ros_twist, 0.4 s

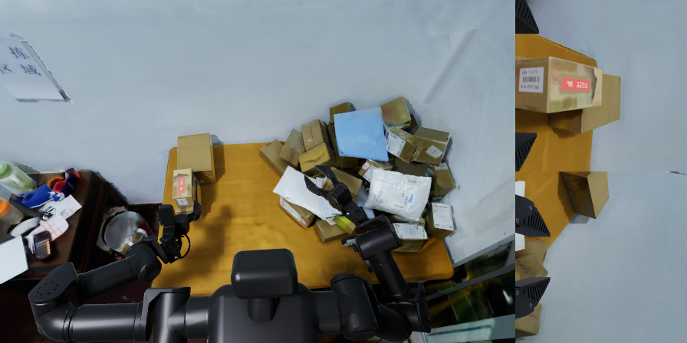R 493 -221 319, 84 49 -25, 54 -77 33, 52. L 454 300 207, 87 8 -49, 9 -100 0, 108. Camera -96 7 1278, 54 -2 -84, -5 -100 -1

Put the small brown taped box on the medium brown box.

right_twist: {linear: {x: 0.000, y: 0.000, z: 0.000}, angular: {x: 0.00, y: 0.00, z: 0.00}}
right_gripper: {position: 0.050}
left_twist: {linear: {x: 0.000, y: 0.002, z: 0.002}, angular: {x: 0.00, y: 0.00, z: 0.00}}
left_gripper: {position: 0.108}
